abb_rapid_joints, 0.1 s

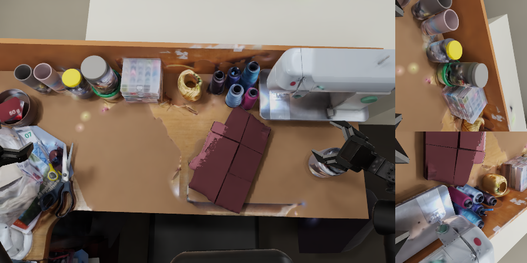R joints 31 -35 -27 -137 7 26 61, 352 -309 236, 57 47 -67, 81 -46 36, 83. L joints 19 35 48 -106 6 35 -74, 352 534 238, 70 -40 -60, -49 -87 0, 107. Camera 195 38 993, 22 0 -98, 2 -100 0
T_ROB_R: MoveAbsJ [31.3,-34.6,-27.0,-136.8,7.2,25.7,61.2], vmax, fine, tool0;
T_ROB_R: g_MoveTo 82.6;
T_ROB_L: MoveAbsJ [18.9,35.4,48.2,-106.0,5.8,34.9,-73.9], vmax, fine, tool0;
T_ROB_L: g_MoveTo 106.6;

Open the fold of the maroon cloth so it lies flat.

T_ROB_R: MoveAbsJ [29.5,-44.2,-17.9,-137.6,13.4,19.2,61.8], vmax, fine, tool0;
T_ROB_R: g_MoveTo 67.1;
